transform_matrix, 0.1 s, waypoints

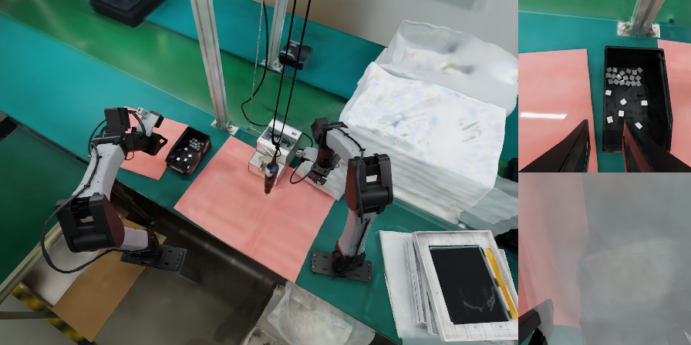R 321 -267 45, -10 -15 -98, 85 -52 0, 87. L 362 324 163, 60 -29 -74, -39 -92 5, 29. Camera -160 -35 974, 46 1 -89, 6 -100 2
right matrix: 0.513 0.853 -0.096 0.321 0.840 -0.522 -0.149 -0.267 -0.177 -0.004 -0.984 0.045; gripper: 0.087
left matrix: 0.699 -0.390 0.600 0.362 -0.260 -0.919 -0.295 0.324 0.666 0.050 -0.744 0.163; gripper: 0.029

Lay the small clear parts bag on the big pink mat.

right matrix: 0.333 0.941 -0.063 0.260 0.925 -0.339 -0.174 -0.250 -0.185 0.000 -0.983 0.045; gripper: 0.082
left matrix: 0.695 -0.387 0.606 0.361 -0.257 -0.921 -0.292 0.324 0.671 0.047 -0.740 0.163; gripper: 0.030
